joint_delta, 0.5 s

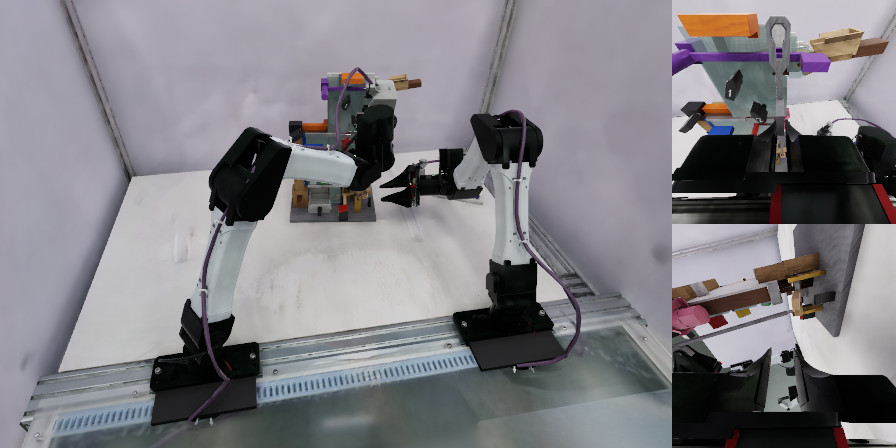R joints -2 121 54 41 -71 73, 399 -152 97, 34 93 -15, -19 -9 -98, 32. L joints -58 115 87 36 -50 6, 410 -103 286, 99 -14 8, -14 -99 0, 10. Camera -472 137 727, 76 -14 -63, -17 -98 0

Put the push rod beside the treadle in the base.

R500500500500500500501 L501510473542501500490
